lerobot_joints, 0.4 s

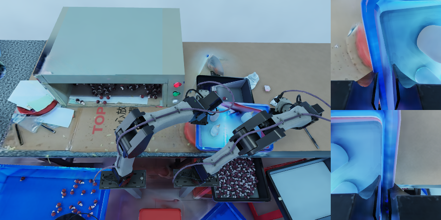R joints -67 114 98 -67 -31 -55, 206 -503 119, 50 11 -86, -13 -97 -19, 9. L joints -59 107 86 -42 -15 -45, 242 -194 120, 45 -25 -86, -22 -96 16, 18. Camera -159 -4 926, 50 -3 -87, -3 -100 2
{"right_j1.pos": -67.2, "right_j2.pos": 114.2, "right_j3.pos": 97.6, "right_j4.pos": -66.9, "right_j5.pos": -30.6, "right_j6.pos": -55.0, "right_grip.pos": 10, "left_j1.pos": -59.1, "left_j2.pos": 106.7, "left_j3.pos": 86.0, "left_j4.pos": -41.7, "left_j5.pos": -15.0, "left_j6.pos": -44.9, "left_grip.pos": 20}

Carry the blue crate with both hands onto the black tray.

{"right_j1.pos": -66.9, "right_j2.pos": 113.8, "right_j3.pos": 95.9, "right_j4.pos": -65.4, "right_j5.pos": -29.8, "right_j6.pos": -55.4, "right_grip.pos": 0, "left_j1.pos": -58.9, "left_j2.pos": 107.3, "left_j3.pos": 85.1, "left_j4.pos": -41.3, "left_j5.pos": -14.4, "left_j6.pos": -45.2, "left_grip.pos": 0}
